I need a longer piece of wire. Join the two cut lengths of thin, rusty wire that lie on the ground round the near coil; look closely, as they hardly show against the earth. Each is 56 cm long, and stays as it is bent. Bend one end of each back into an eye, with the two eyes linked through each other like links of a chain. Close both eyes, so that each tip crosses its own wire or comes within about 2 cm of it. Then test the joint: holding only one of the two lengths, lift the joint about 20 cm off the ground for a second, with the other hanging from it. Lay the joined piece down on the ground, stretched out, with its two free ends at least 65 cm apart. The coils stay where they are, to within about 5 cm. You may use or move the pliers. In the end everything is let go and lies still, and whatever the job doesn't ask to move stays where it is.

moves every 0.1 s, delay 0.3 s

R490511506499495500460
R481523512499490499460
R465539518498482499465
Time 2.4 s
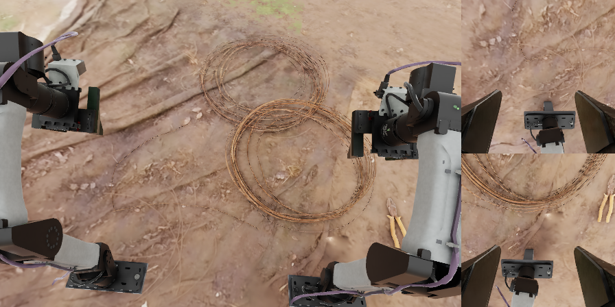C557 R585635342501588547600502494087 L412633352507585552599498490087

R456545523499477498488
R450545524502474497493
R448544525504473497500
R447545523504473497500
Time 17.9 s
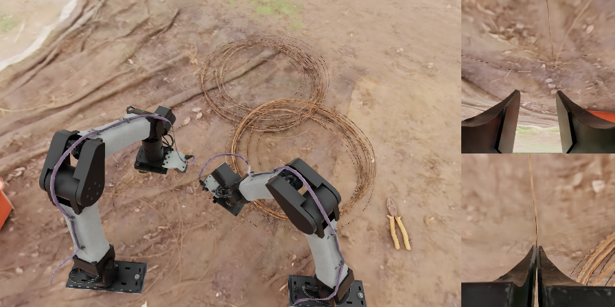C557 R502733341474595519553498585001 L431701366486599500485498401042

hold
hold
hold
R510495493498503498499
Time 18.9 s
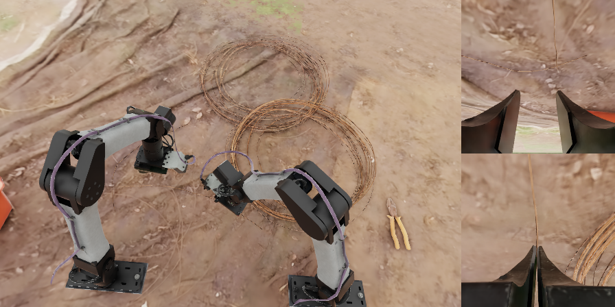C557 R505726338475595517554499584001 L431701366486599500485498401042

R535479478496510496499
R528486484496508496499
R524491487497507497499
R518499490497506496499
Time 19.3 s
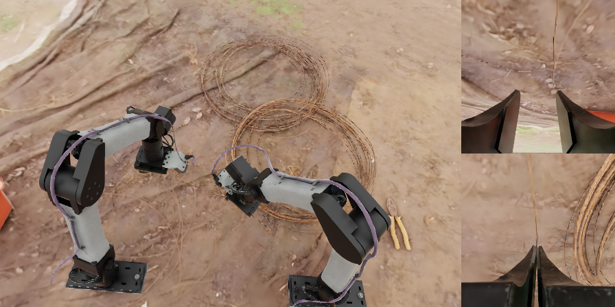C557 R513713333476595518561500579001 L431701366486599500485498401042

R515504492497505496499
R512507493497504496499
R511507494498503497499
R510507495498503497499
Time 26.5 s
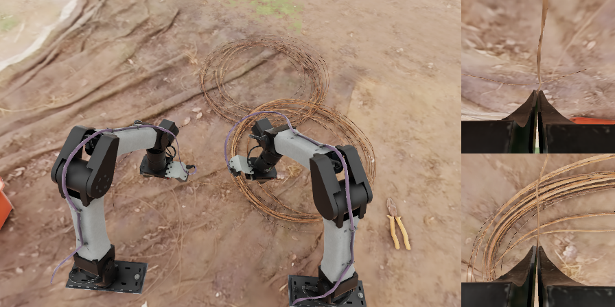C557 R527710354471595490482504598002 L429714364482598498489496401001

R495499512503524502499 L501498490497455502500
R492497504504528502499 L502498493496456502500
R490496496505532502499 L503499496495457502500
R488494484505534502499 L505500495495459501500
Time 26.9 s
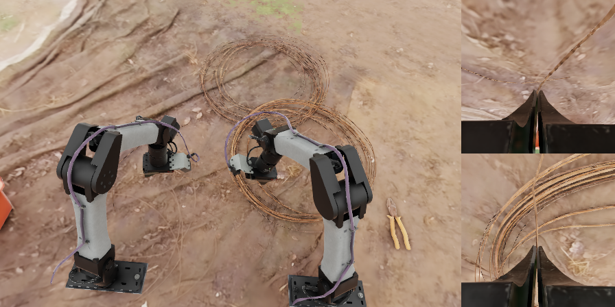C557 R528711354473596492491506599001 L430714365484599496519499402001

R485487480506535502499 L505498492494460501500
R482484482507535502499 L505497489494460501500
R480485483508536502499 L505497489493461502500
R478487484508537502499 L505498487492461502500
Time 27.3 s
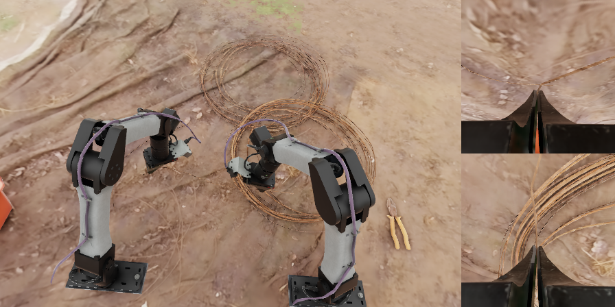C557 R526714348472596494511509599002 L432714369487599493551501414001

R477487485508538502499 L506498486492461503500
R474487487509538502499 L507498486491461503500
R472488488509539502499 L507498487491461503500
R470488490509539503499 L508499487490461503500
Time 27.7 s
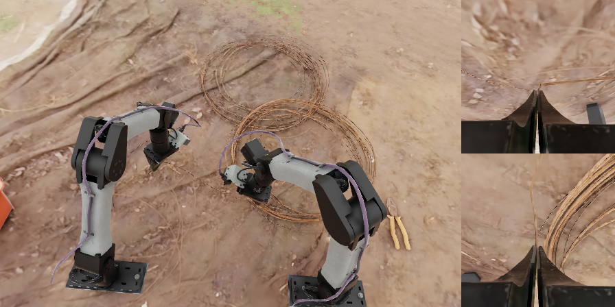C557 R521713337475597499532509594002 L435714371493599492574500433001

R469489491509539503499 L508499486490461503500
R467489493509539504499 L510499486489460503500
R465489494509539504499 L511498487489460502500
R462489495509539504499 L512499488489458502500
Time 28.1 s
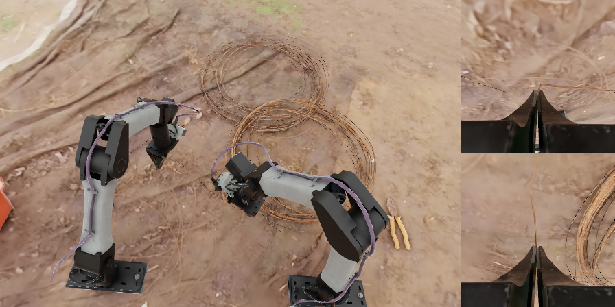C557 R514712328479598505552506585002 L439714374498600492591499458001

R459489497509539504499 L512499489489456502500
R455490500509538504499 L511500489489455502500
R453492501508538504499 L512501490488454502500
R451493502507536505499 L514502492489453501500
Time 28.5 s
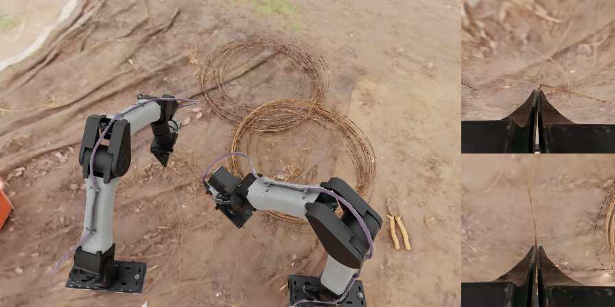C557 R506712321485598512570502571002 L445714376503600492599496488001

R450493502507535505499 L516502495490453500500
R449493504507532506499 L517502498491452499500
R448493506506529507499 L517503501493452498500
R457493507505526507499 L515503498493451499500
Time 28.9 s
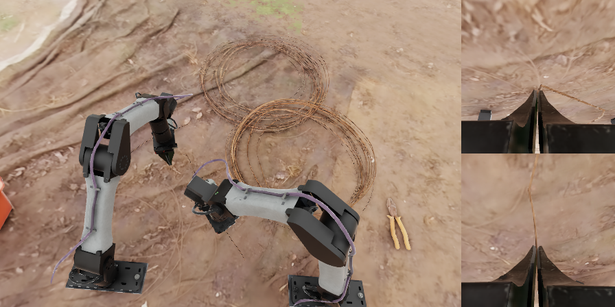C557 R494712318491598518585498552002 L449714377507599493597495524001

R464492506505524507499 L513503495495450499500
R471490508506525507499 L513497496497451500500
R473488510507527507499 L513490500500452501500
R468488516508529506499 L513488507502453501500
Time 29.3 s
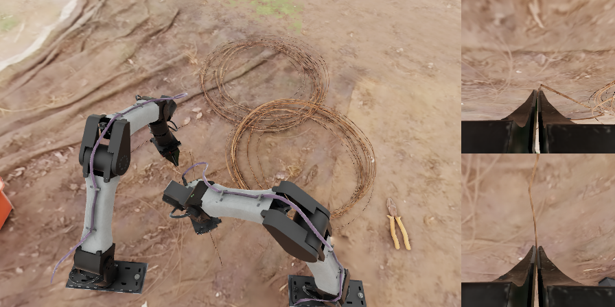C557 R483713318498598520593495536002 L454716375512599490581496559001

R465490517507531505499 L512490510502453501500
R460492520507531505499 L513492509501456501500
R460492523507531505499 L514493506499459501500
R462492525507529506499 L513493503499464501500
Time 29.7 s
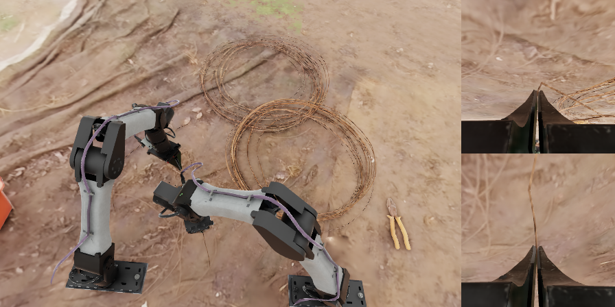C557 R478712319503598521598493521002 L457716373516598493551498586001

R465492526508527506499 L511493500498468501500
R466492526509522508499 L508494496497475501500
R465491528509518510499 L506494494497481501500
R472491524509514510499 L503494493497487502500
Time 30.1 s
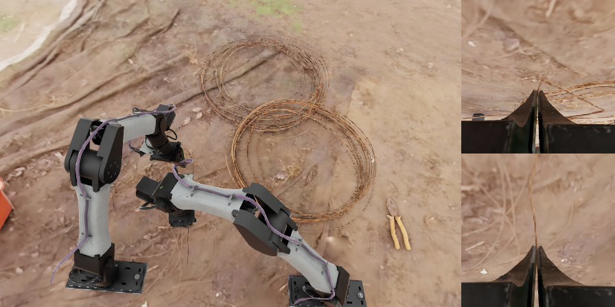C557 R468713323508597521600492501002 L461716375517598500520496598001

R477491522509512510499 L502494493497491502500
R481490520509510510499 L502494492497494502500
R481490520509509510499 L501495492497495502500
R481491520509509510499 L499495493497495502500
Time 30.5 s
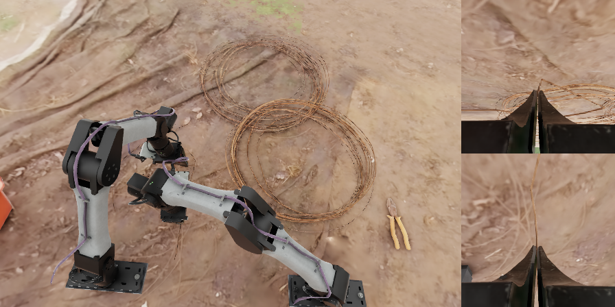C557 R463713326510597521599491492002 L463715375518598503506496600002

R481491520509509510499 L499495493497495502500
R482491519508508510499 L499496493497496502500
R483493517507507509499 L498499492496497502500
R486494514506506508499 L497502491495498501500
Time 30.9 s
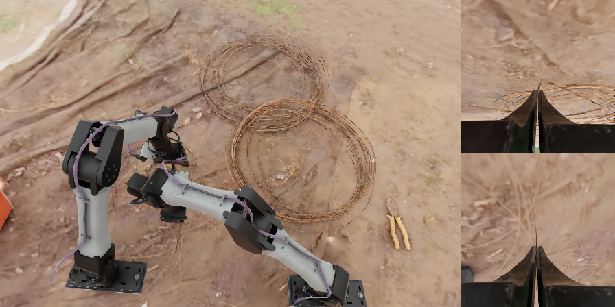C557 R463713326510597522599491490002 L464715376518598503504496600002

R488495512505504506499 L496503490495499501500
R492496510504503505499 L497503490496500501500
R495496509504501503499 L497503490496501501500
R498498508503500502499 L497504490496502501500
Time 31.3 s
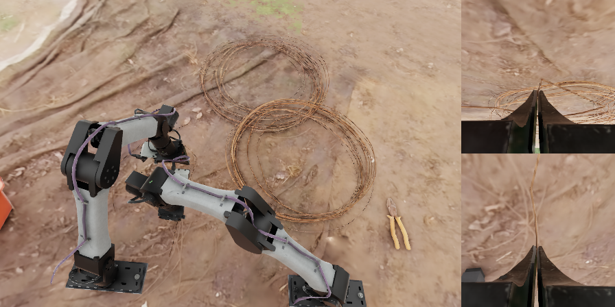C557 R461711328508597524599496485002 L464713376517598505500495600002

R500498506 L497504489496502501500
R501498506 L498503489496502501500
R502498505 L498503489496502500500
R503498505 L499503490496502500500
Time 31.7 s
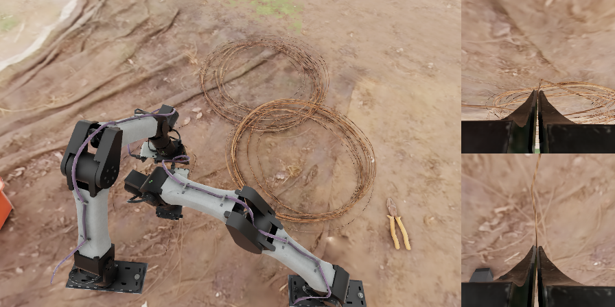C557 R459711329505597526599500483002 L464713377517598505498495600002

R504498505 L499503490496502500500
R504498505 L499502490496502500500
R504498504 L500502490496502500500
R505497504 L500502490496503500500
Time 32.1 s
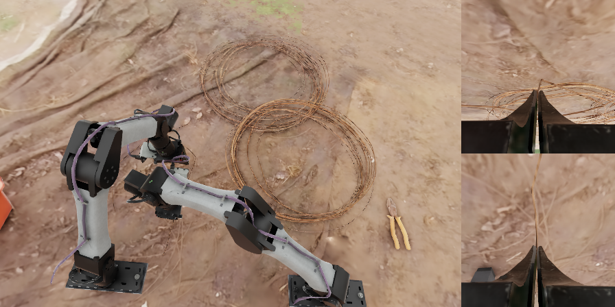C557 R458711329504597526598501483001 L464713377516598505498495600001

R505497504 L500502490496503500500
R505497504 L500502490496503500500
R505497504 L500502490496503500500
R505497504 L500502490496502500500
R506497504 L500502490496502500500
R505497504 L500502490496502500514
R506497504 L500502490496502500514
R506497503 L500501491496502500511
R508497502501499497499 L501500495498502500500
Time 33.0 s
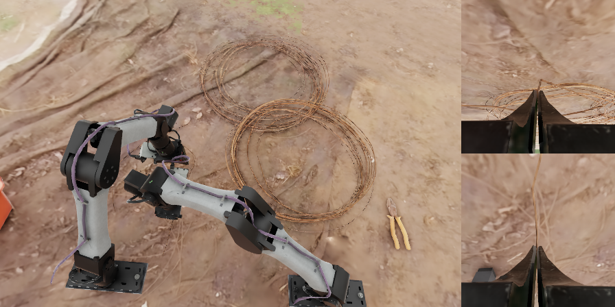C557 R458711329503597526598501483001 L464713377516599505498495600002

R508497502501500497499 L501500495498502500500
R507497502501500497499 L501500496
R507497502 L501484500
R506497502 L500468504
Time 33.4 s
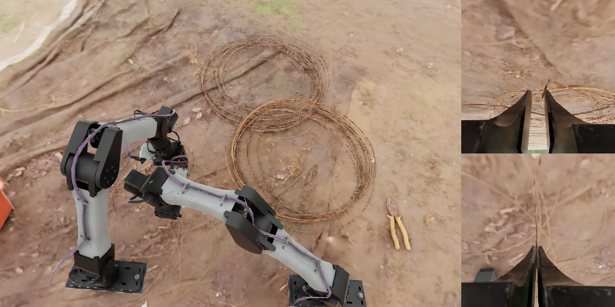C557 R457711330502596527598502483001 L463714375516599504498497600015

R506497501 L485455509502510501500
R505501497498500498499 L469448511505519501500
R489502500498496504499 L451459508509528502522
R475501505500493510499 L438470506513533504522
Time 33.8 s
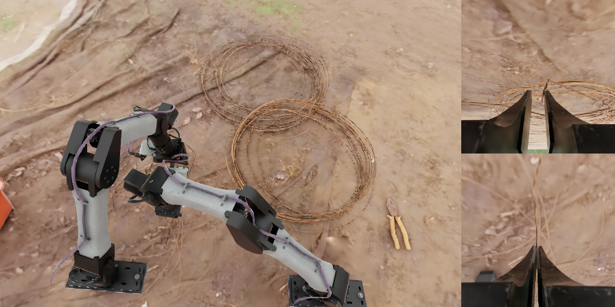C557 R458710331503595530598502483001 L464710377516599504501496600015

R483501502501485512499 L433484506517536506513
R491502492500477513499 L435495512522538506500
R511503471498467512499 L436500522527539507500
R517497463497461515499 L434501529531539509500
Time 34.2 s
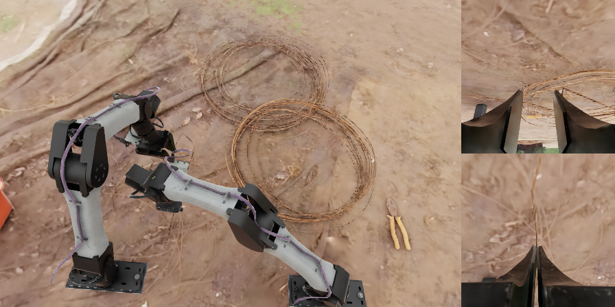C557 R458709338501593536598506483001 L450700374517599499525496597036

R520496461495457518499 L430500536534540511500
R516497463494456520499 L427501540536540513500
R514501462493454521499 L423503540536539516500
R515504457491452520499 L419505539535539518500
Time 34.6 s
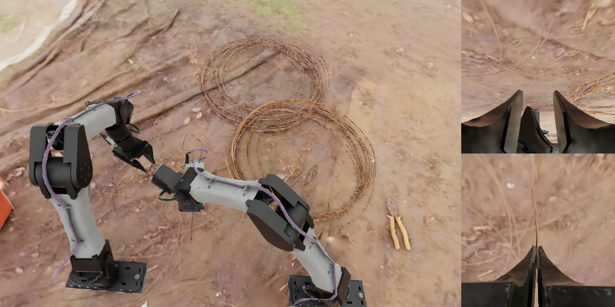C557 R474711337494592538600505502001 L431703365518598496558493581036

R516504453490451521499 L417511537534539521500
R516502452490450521499 L414517537533539523500
R516501450489450522499 L426528540531531522500
R516501448488449522499 L437535545529524521500
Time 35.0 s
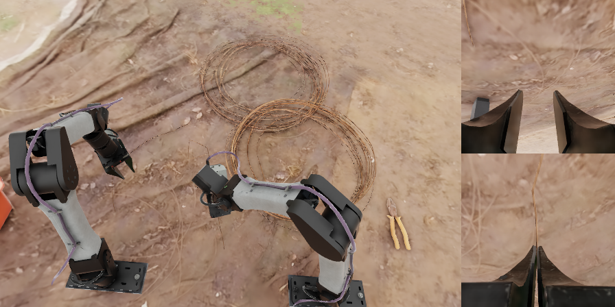C557 R492713333477592532594513530001 L413707361517599503584484552036

R517501446487449523499 L453533552527514518500
R518500444486449524499 L463531554524507516500
R518498442484451525499 L468521553522501514500
R519497439482452525499 L470510551520498513500
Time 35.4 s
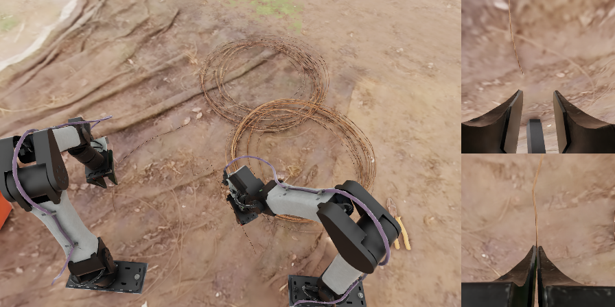C557 R509715325462591516579523557001 L398717356513599510596485522036

R518496437480454525499 L470502550520497512500
R517496436478456526499 L471500548519496511500
R515497436475458526499 L472500546518496511500
R513496438472461526499 L474500545517496511500
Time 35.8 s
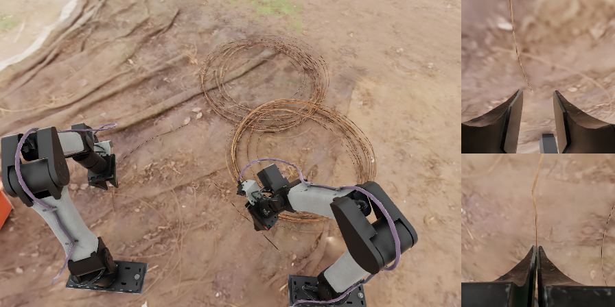C557 R523717319452587496554533577001 L397723358511598513598487515036

R507491447471465527499 L476499543517496510500
R503489452471470528499 L478496541516496508500
R501488453468474527499 L482494539516497507500
R500486452466477526499 L486495533514498505500
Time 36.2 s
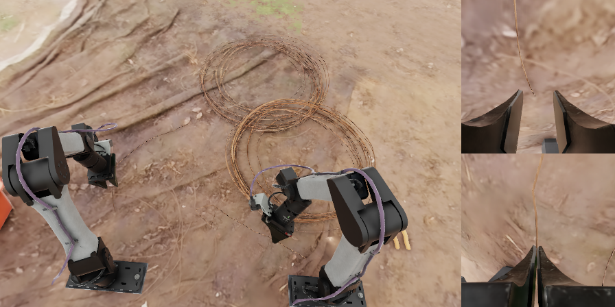C557 R536721308452581466524550584001 L395725360509598515598489514036

R498487456465480523499 L491497525511499504500
R498488459465482520499 L494498519508499502500
R496488463466486516499 L496498514506499502500
R494486465468490513499 L497499510504500501500
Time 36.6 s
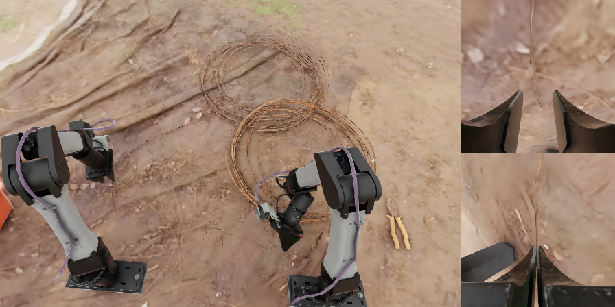C557 R544724301456565437494567574001 L392724365504597522599492515036

R489483469471495511499 L499499506
R486482471474498508499 L500500503
R483478474477501507499
R481476475479504505499
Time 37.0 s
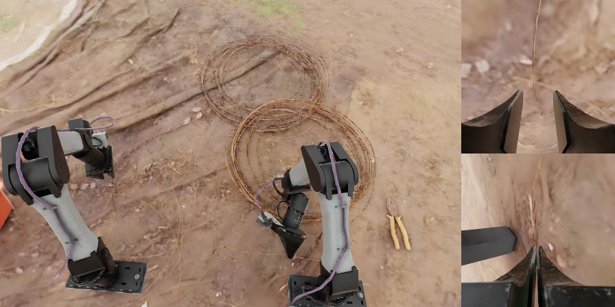C557 R550729296466548419475578557001 L390724369502596528598493516036

R480474477480505505499
R479475477481506504499
R479475477481506504499
R479476477481506504499
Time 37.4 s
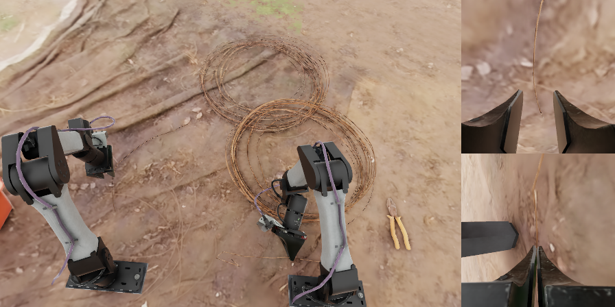C557 R551730295469543415470580552001 L390724370502596528599493516036

R480476480482507503499
R480477485486508503499
R482479491489509503499
R485483495492509502499
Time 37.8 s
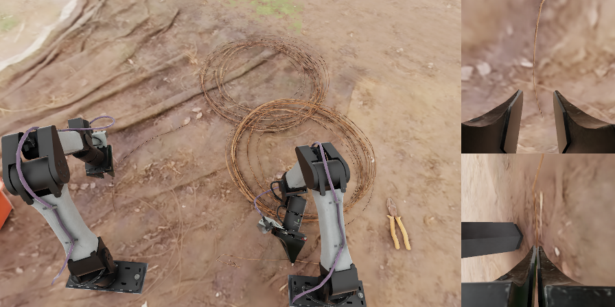C557 R551729292471538412468583547001 L390724370502596529599493516036

R488488497494508502499
R491493498496506501499
R494496499498504501499
R497499500
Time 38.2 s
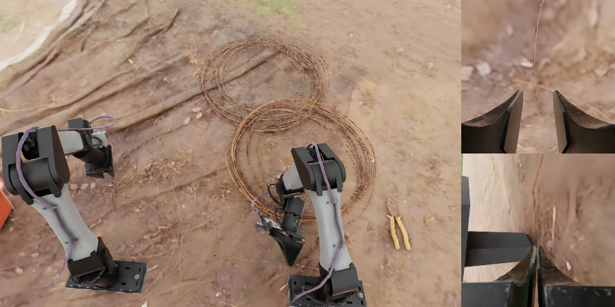C557 R548725290467530411468586540001 L390724370502596529599493516036

hold
hold
R501502500
R501502500
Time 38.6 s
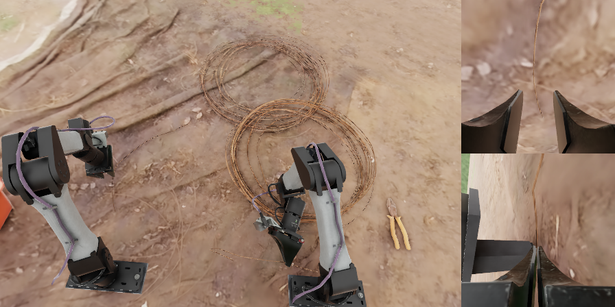C557 R546723289462527411469587539001 L390724370502596529599493516036

R501502500
R501502500
R501502500
R501502500
R501502500
R501502500 L499515499
L497529497
L497540496499500499500
L497538496
L498531497
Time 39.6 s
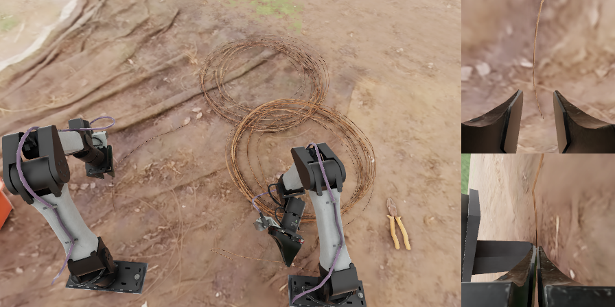C557 R546723289462527411469587539001 L390725370502596528599493516036

L499521499503501501495
L499516500503501501495
L500512499502501500488
L500510498502501500490
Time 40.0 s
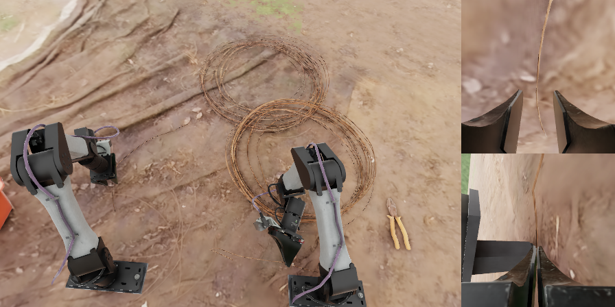C557 R546723289462527411469587539001 L389736368503597525598493517035

L501507497501501500485
L500507496501501500490
L500507495500501500488
L500506494500501500493
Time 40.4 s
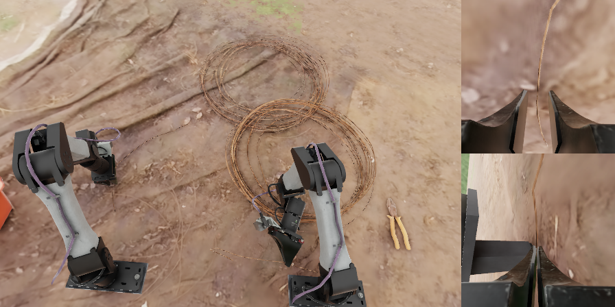C557 R546723290462527412469586540001 L389739370503596527598493516023

L500504494
L500503494
L500503494499500500492
L500503494499500501492
